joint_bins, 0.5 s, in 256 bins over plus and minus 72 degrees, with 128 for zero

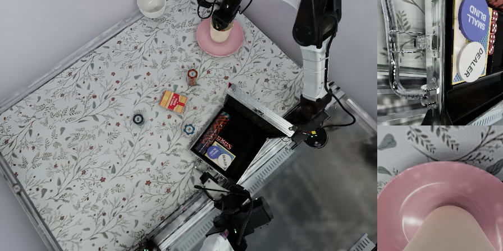R joints -1 130 111 -64 -9 -18, 471 -385 65, 14 16 -98, 30 -95 -11, 23. L joints -99 108 62 -19 -25 -111, 1 -18 35, 36 -46 -81, 17 -82 54, 11. Camera 115 71 759, 17 -15 -97, -64 -76 0

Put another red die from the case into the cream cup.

129 128 160 97 128 129 59 128 128 128 128 128 128 0
